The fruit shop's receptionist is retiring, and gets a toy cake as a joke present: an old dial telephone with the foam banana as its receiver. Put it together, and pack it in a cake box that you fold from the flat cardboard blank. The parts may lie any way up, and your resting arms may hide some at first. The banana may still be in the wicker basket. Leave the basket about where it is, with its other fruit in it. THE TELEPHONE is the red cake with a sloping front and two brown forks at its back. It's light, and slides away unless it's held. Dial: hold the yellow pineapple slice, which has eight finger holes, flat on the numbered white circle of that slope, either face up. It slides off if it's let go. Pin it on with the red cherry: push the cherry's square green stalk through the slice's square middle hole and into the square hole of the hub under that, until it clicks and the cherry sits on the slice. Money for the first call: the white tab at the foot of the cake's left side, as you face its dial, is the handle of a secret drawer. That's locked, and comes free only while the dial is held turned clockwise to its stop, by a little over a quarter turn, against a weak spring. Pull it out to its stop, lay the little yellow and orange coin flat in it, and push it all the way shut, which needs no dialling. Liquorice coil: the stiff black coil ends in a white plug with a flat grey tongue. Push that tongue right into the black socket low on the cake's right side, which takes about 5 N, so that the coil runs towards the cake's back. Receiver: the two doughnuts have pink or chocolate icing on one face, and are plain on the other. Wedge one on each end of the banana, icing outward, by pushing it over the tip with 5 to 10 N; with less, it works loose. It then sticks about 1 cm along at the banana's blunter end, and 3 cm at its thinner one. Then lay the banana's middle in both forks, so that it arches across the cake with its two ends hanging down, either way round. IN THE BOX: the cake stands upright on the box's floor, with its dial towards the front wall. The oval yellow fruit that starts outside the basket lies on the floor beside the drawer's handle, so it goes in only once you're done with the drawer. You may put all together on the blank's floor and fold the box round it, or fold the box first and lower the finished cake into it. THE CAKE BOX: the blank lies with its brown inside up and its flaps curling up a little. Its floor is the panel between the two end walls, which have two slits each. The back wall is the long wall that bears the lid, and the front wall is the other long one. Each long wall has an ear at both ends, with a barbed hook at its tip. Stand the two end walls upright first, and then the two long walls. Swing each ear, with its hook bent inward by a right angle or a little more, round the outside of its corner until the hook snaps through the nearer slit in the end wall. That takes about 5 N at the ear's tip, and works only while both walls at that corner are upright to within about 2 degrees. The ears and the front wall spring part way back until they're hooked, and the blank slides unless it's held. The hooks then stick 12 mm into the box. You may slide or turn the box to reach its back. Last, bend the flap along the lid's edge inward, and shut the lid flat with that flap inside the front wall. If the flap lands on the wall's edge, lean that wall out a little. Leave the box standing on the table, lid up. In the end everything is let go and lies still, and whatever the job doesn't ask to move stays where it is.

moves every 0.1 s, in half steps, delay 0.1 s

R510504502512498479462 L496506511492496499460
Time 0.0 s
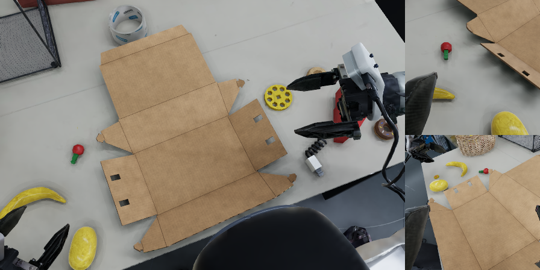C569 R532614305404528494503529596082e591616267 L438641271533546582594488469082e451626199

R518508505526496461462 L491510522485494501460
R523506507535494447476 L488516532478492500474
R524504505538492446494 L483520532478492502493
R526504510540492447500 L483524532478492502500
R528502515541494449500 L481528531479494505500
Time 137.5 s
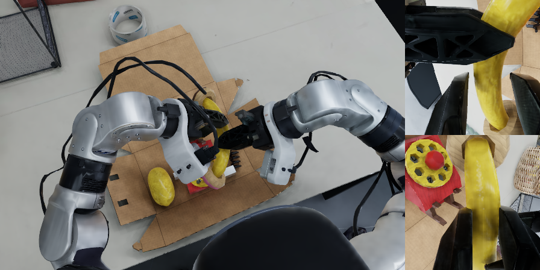C569 R506631296424565493436424489016e579613281 L508629307569566530435575487031e458611259

L460452482
R497486497483514494490 L450478446487508512500
R495472496465526486490 L439506414474514524500e453460456
R495468492451536483490 L434522389461514534500e449454444
R497476492446540484490 L435528385454510536500
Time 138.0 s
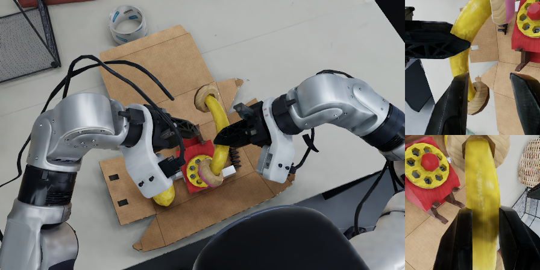C569 R505628296426567494432427504016e579611282 L495624297562575523427566483031e451604253

R495498502449546482490 L435538396449500538500
R489512513453550482490 L433546408447492542500
R482536525459554480490 L431564422446484546500
R474550533463554479490 L430580430446478546500
R470558540469556475490 L428596436452474546500
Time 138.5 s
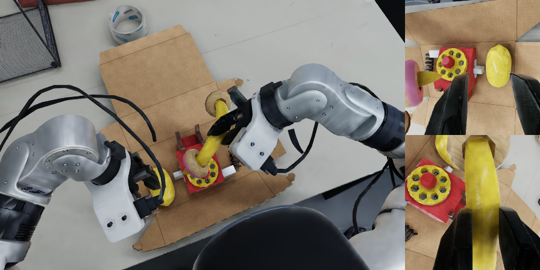C569 R502629299433574495435445552016e576608285 L479633277535594496412531463031e445593243

R469560546475558471490 L424604441460474549500
R471556547477560465490 L429608440476480540500
R472548545478558462490 L434608438492488533500e485512466
R476534536478556457490 L446592439507500520500e483506449
R483526528477552455490 L462580438518510509500
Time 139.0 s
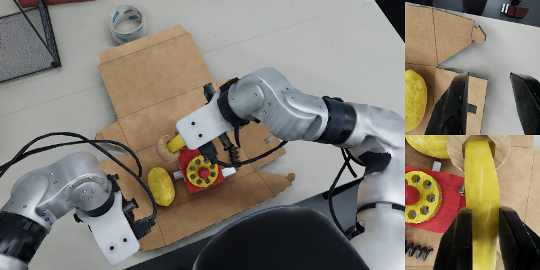C569 R493639306450587501452471583016e560608291 L463654264509598482415498447031e443594237

R495520519476550452490 L478560451527518497500
R503516514474548449490 L491546462531528491500
R508510512483534466490 L498526482522522493500
R510506512494520483490 L500514489510512497500
R509502510500508496490 L500506494
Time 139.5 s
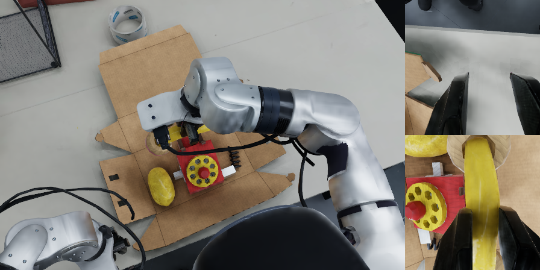C569 R492643308478598496474498597016e542601293 L460664257510599499410509457031e440595226

R500498504 L499506491
R499496504 L497506490
R499496504 L497506490
R499496504 L498504493
R499496502 L500502496
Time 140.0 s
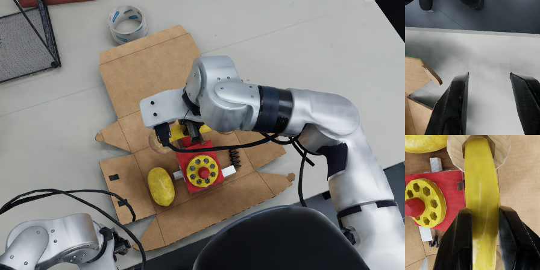C569 R492644308480598496476499597015e542601293 L460664256511599500410509458031e440595225

R497498501
hold
hold
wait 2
R500516500499496502490
R501534503498494506490
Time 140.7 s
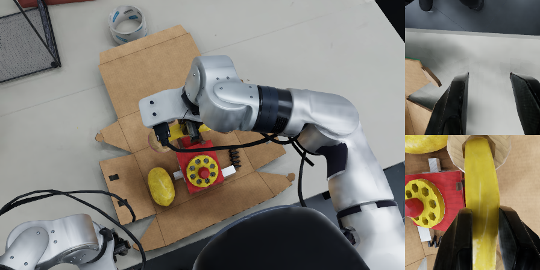C569 R492643309479598497476498597015e542601293 L460664256511599500410509458031e440595225

R500542500498496506490
R499538502498498506490
R497530501
R496528499
R497522501
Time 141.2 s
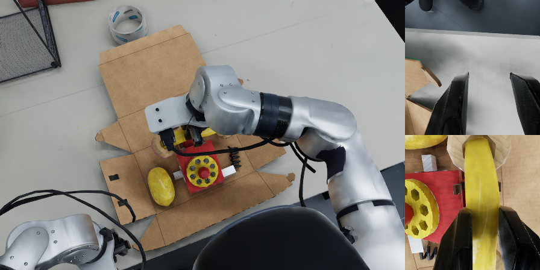C569 R493651309477597495474499597015e543607293 L460664256511599500410509458031e440595225

R498518499
R498518499
R499518497
R498518499
R500518500
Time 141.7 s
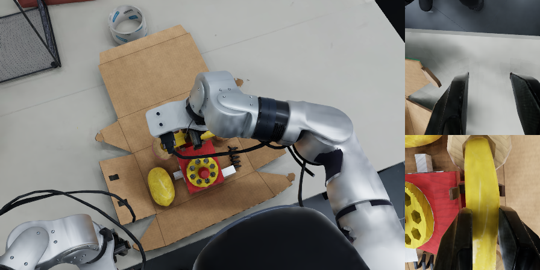C569 R492655309477597495474499597015e543609292 L460664256511599499410509458031e440595225

R500514500
R501508498
R499504497
R499504497
R499504497
R499504497
hold
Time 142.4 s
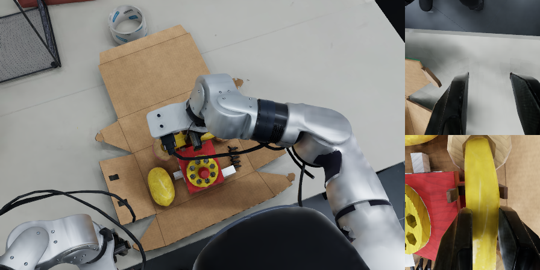C569 R492657309477597495474499597015e543610292 L460664256511599499410509458031e440595225

hold
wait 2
R500498500500500500514
R500496500500500500510
R502490501501500498507
R503484499
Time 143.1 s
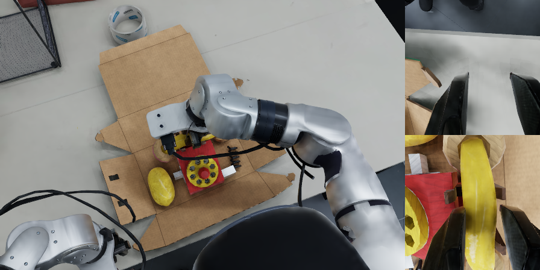C569 R492657309476597496474498597024e543610292 L460664256511599499410509458031e440595225

R503468499
R504460501
R509448499
R512442496
R540442485507488494500
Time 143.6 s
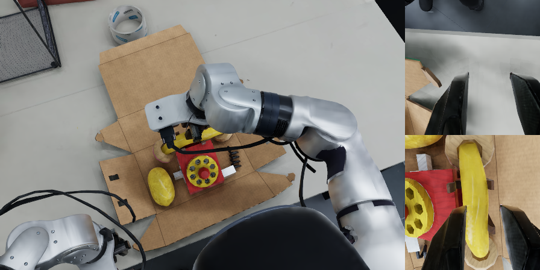C569 R493649310477597496475497597024e544605293 L460664256511599499410509458031e440595225

R564446473513474488500
R582448476523458479500
R580448482528446477500e569426488
R595472502532442474500e586436477
R611498513528444472500
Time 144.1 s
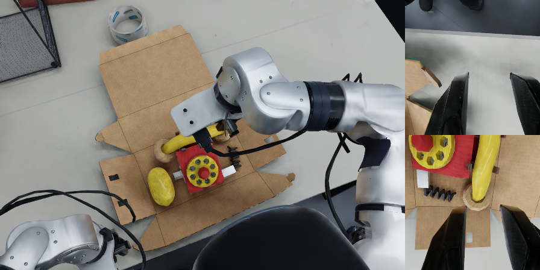C569 R508635310486599510452485587024e557594292 L460664256511599499410509458031e440595225

R614534520522446472500
R611548528520450476500
R606568526514452480500
R600574524513454483500
R594584506506450485500
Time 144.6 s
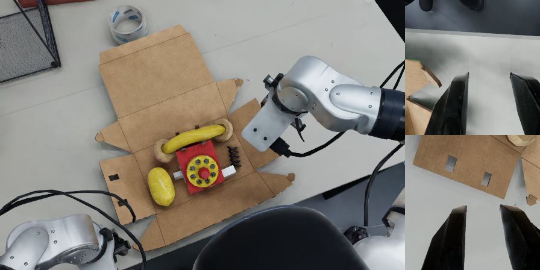C569 R534643315498597523423484561024e577591283 L460664256511599499410509458031e440595225

R594588495501448485500
R578582470492438488500
R565574452487434491500
R545554434479432492500
R531540424473434492500
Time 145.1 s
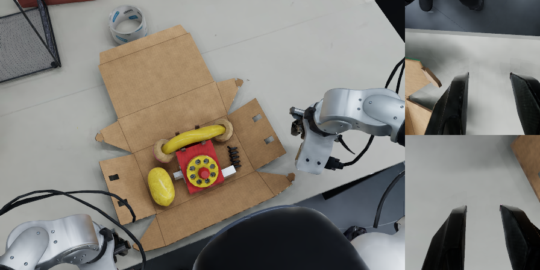C569 R550659311495598520403491522024e585592277 L460664256511599499410509458031e440595225

R517524423469436490500
R512516425468438490500
R505510438468438490500
R503506454468440488500
R506506472478462490500
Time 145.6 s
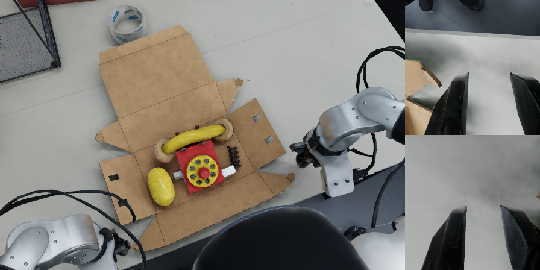C569 R552663296497600498404496472024e584593278 L460664256511599499410509458031e440595225

R512504485488486493500
R511502494495500496500
R507502494
R506502496
R506502496
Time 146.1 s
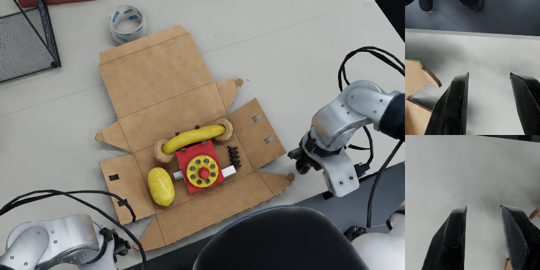C569 R552664294500600491408497460024e581595281 L460664256511599499410509458031e440595225

R504502495
hold
hold
hold
R493502495498500499475 L507500503500500500469
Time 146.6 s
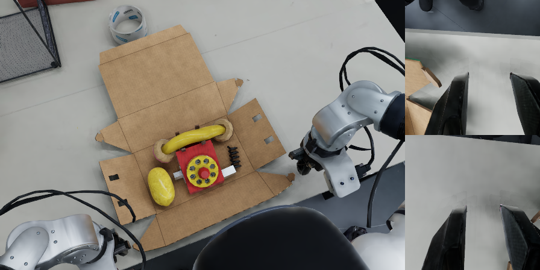C569 R553664293501600491408497461024e581595281 L460664256511599499410509458031e440595225

R484502492498500499475 L515502506500500500469
R478502490500500500488 L521502508500502500483
R473502487 L522502509
R473498492 L522502509
R473496492501498498500 L522502509
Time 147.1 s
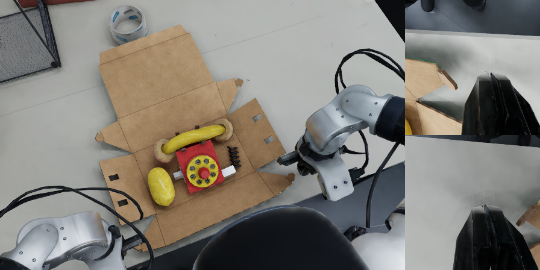C569 R550664292502600490407498462000e580595282 L463665257511599499409509459000e440595227

R474490496503498493500 L520498510499500502500
R474486496505498487500 L517492511498500506500
R472488494506500483500 L518488515496500511500
R471492487506500483500 L519484518495500513500
R480496490504500489500 L522488515494498515500
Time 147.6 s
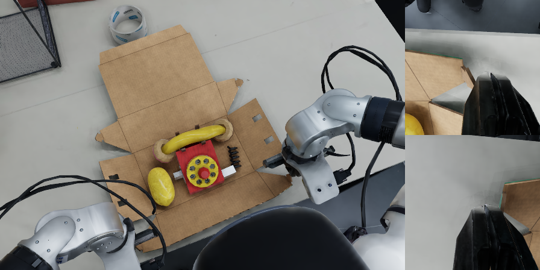C569 R544662291510599494408507462000e577595285 L467664259506600497409504459000e441596232

R491498495 L521492512494498517500
R504490501 L514496508498498512500
R510482506 L507496505
R510466506 L495488502
R507456505 L487482499
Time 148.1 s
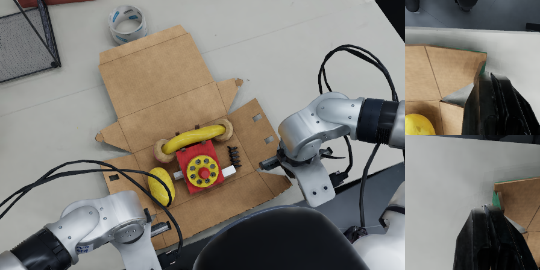C569 R545660291514599495408511462000e576595285 L470663261498600493410495457000e442597237

R487462544517498513500 L488466498
R472474584531498525500 L492454499
R462492620537498527500 L476460540521504502500
R462500638536498523500 L459474579540504507500
R461508641531500519500 L437490613546502509500
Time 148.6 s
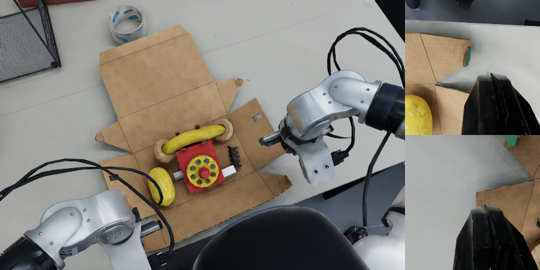C569 R540655305502600510407505463000e575593285 L466656262498600498410497457000e442594234

R464508643530502518500 L430498627543502510500
R466512643528502517500 L426506632538502508500
R471514643528504517500 L423508629533500508500
R477514626528504515500e424528520 L421510628533498508500
R484510614531506514500 L421512628535498509500
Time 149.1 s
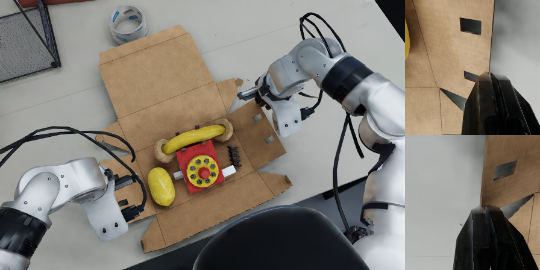C569 R529660333487595527408498462000e561599292 L453658289494597525409505459000e443596240

R488510581529504513500 L429512612534496511500e523534547
R493512557527504513500 L437510598532496510500e521532540
R496504533519500507500 L457508573533498508500
R491494518511498504500 L471504559532498510500
R492490510506498500500 L484498537523498507500
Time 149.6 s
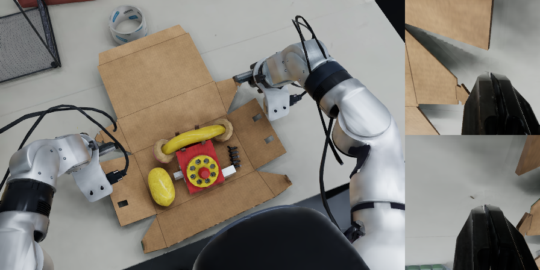C569 R527664346479588542407495464000e555604293 L442664308490589545409510460000e448603249

R493492506 L494488526514500503500
R494492504 L500486517507502503500
R494494504 L499488513506502502500
R495494502 L500488511
R499494504 L500488511
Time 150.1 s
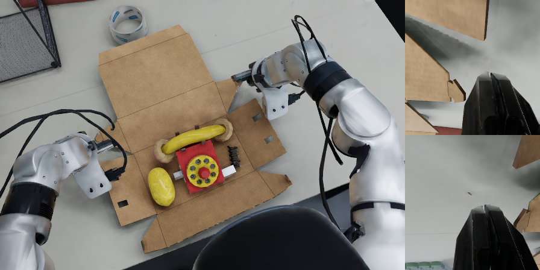C569 R526664347479588543407495464000e555604293 L441664311488586550409511460000e447604249

R497494503 L499488508
R500496504 L498490506
L499494504
L499496504
hold
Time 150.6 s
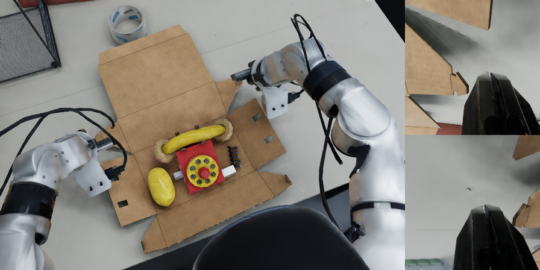C569 R526663347479587544407496463000e555604293 L441663312488585551409511460000e447604249

hold
hold
hold
R493502497500498500540 L508500501500498500540
R484502496499498502540 L516498504499498502540
R481498495503498499529 L522494504497498507529
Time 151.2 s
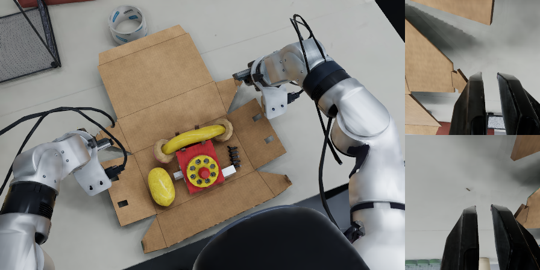C569 R525663347479587544407496463020e554604293 L441662312486585552409509460020e448604249

R479494492504498495510 L533490504494500510509
R479488488505498491500 L532490506492500516500
R477488482504498489500 L533494508492500516500
R469490481504498489500 L527500508495500509500
R464494482504498489500 L511502500
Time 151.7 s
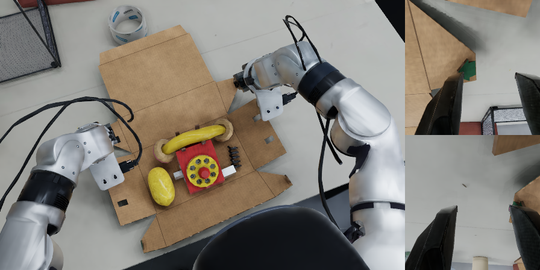C569 R524662346487587548407506463039e554604293 L446660314477584548409498459039e450603252

R469498486502498494500 L494496493
R484498492 L488486491
R496490499 L488472491
R504482501 L495462492
R506466502 L518462458487510491500
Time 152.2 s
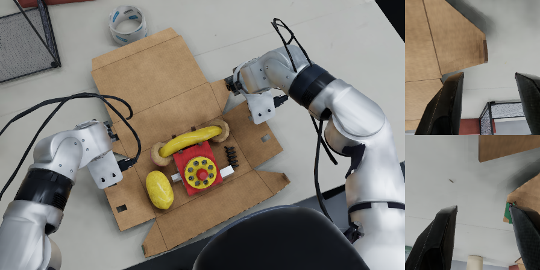C569 R521661345490586549408511462039e553604293 L444657314475584548409496459039e449602251

R506456500 L540468425477518481500
R520458465489492511500 L546498398472520468500
R539464432480486518500 L544526391473518459500
R546486402468476518500 L539546393478510451500
R536510385459466512500 L541554398482504446500
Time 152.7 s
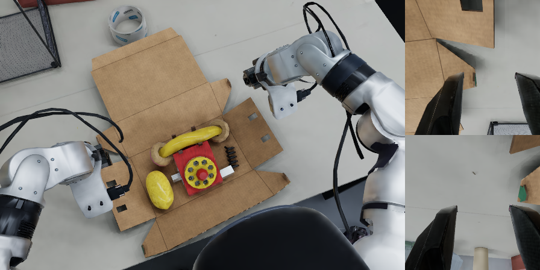C569 R529652340485588544408504460039e563599292 L449655296494593536406507465039e444598242

R529536387452468507500 L548546424490500449500
R528556395447474503500 L555534446496496454500
R513558415451492511500 L549526472502496462500e494524472
R510552431454512519500 L542522486504494467500e496524481
R499538452465524525500 L527510497503496480500
